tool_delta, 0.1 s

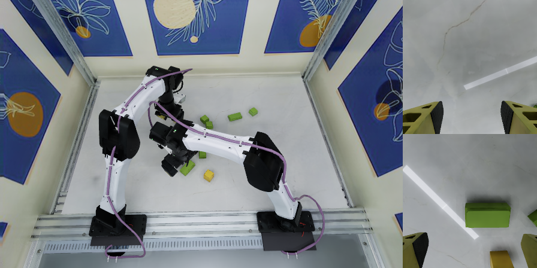R -90 765 324, -9 99 7, 66 0 75, 82. L -139 744 511, 0 100 -2, 91 -1 -41, 50. Camera 851, -1 86 51, 100 1 0

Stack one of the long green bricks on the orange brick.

R484496519500490499501 L500498498501501499501
